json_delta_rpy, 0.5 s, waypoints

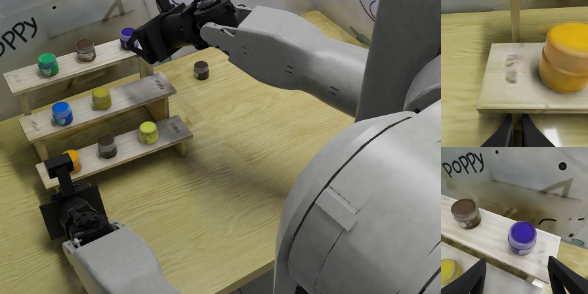R 745 -83 220, 84 18 -50, 21 -98 0, 58. L 673 167 22, 89 -17 -42, -19 -98 0, 8. Base. Camera -100 436 909, 54 -45 -71, -64 -77 0

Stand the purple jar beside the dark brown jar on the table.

{"right": {"position": {"x": 21.7, "y": -10.6, "z": -9.9}, "rotation": {"roll": -0.3, "pitch": -0.1, "yaw": -1.0}, "grip": 0.65}, "left": {"position": {"x": 0.0, "y": 0.2, "z": 0.0}, "rotation": {"roll": 0.1, "pitch": 0.0, "yaw": 0.0}, "grip": 0.00}}
